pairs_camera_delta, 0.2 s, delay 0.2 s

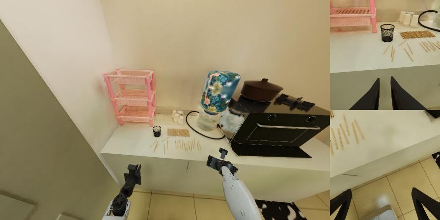R 360 373 646, 24 35 91, 89 29 -35, 89. L -180 386 633, 15 -29 94, 99 11 -12, 17. Base. Camera 853, 2 -83 -56

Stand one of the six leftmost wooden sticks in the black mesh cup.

R: position x=+0 y=+0 z=+0 rotation rx=+0.0 ry=+0.1 rz=+0.0 | L: position x=+0 y=+0 z=+0 grip=+1 | base forward=+15 left=-13 turn_left=+0.0
